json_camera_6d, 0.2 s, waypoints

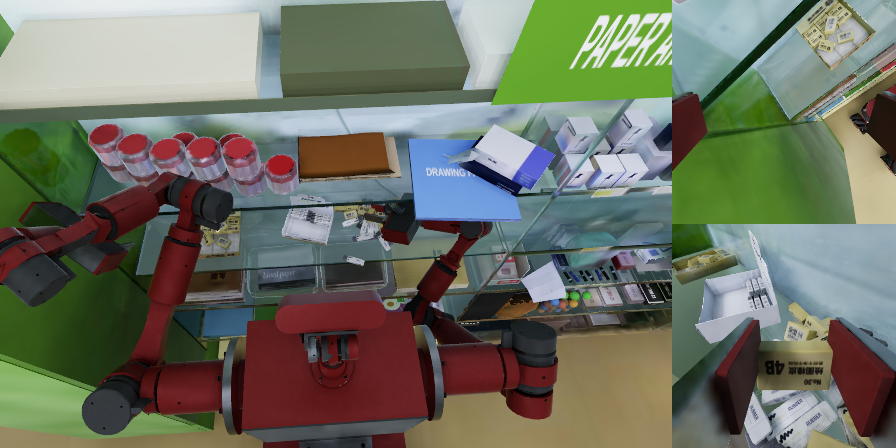R 106 -34 1161, -82 -15 55, 50 -67 55, 35. L -479 21 838, -5 -3 100, 80 60 6, 92. Camera 1051, 0 -53 -85
{"right": {"position": [0.106, -0.034, 1.161], "rotation": [-0.288, -0.729, -0.620, 0.496, -0.668, 0.555], "gripper": 0.035}, "left": {"position": [-0.479, 0.021, 0.838], "rotation": [0.598, -0.801, 0.005, 0.800, 0.597, 0.059], "gripper": 0.092}}

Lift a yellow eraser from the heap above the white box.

{"right": {"position": [0.106, -0.034, 1.161], "rotation": [-0.288, -0.729, -0.620, 0.496, -0.668, 0.555], "gripper": 0.029}, "left": {"position": [-0.477, 0.025, 0.837], "rotation": [0.569, -0.822, 0.011, 0.819, 0.568, 0.083], "gripper": 0.092}}
